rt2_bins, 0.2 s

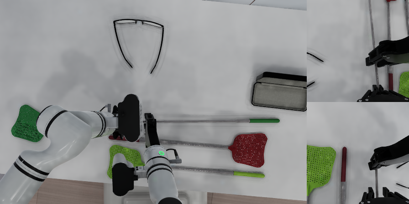R 357 30 63, 45 17 -88, 89 -7 45, 28. L 356 92 59, -10 -23 -97, -99 -1 10, 4. Camera 454 -5 860, -5 2 -100, 1 -100 -2

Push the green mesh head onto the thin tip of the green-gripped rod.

0 128 128 127 128 128 128 138 128 128 128 128 128 128 255
